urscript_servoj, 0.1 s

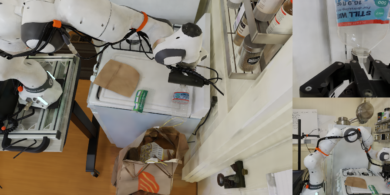R joints -17 37 20 -96 -17 134 -68, 700 0 73, 8 -1 -100, -97 22 -8, 16. Camera 529 -504 909, -1 46 -89, 100 1 0
servoj([-0.2969, 0.6431, 0.3488, -1.6782, -0.3021, 2.3346, -1.1794])
rq_move(209)

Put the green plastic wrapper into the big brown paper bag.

servoj([-0.3039, 0.6362, 0.3503, -1.6886, -0.2937, 2.3339, -1.1874])
rq_move(254)
